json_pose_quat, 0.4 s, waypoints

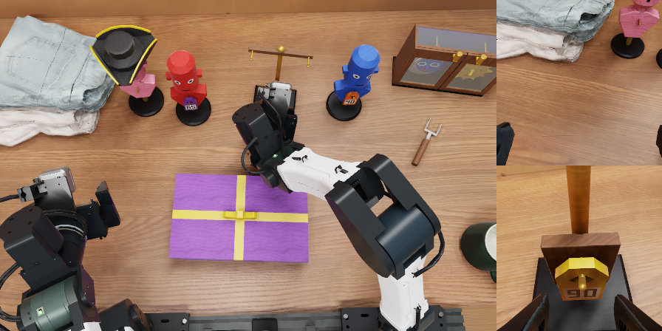R 462 -35 71, 85 -15 -50, -19 -98 -3, 41. L 233 321 201, 80 16 -58, 20 -98 1, 91. Camera 34 33 899, 33 -1 -94, -2 -100 0
{"right": {"position": [0.462, -0.035, 0.071], "rotation": [0.035, 0.862, -0.089, 0.497], "gripper": 0.041}, "left": {"position": [0.233, 0.321, 0.201], "rotation": [0.041, -0.883, -0.091, -0.458], "gripper": 0.091}}

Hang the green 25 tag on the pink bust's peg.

{"right": {"position": [0.421, -0.028, 0.091], "rotation": [0.029, 0.864, -0.078, 0.497], "gripper": 0.042}, "left": {"position": [0.228, 0.337, 0.193], "rotation": [0.037, -0.887, -0.165, -0.430]}}
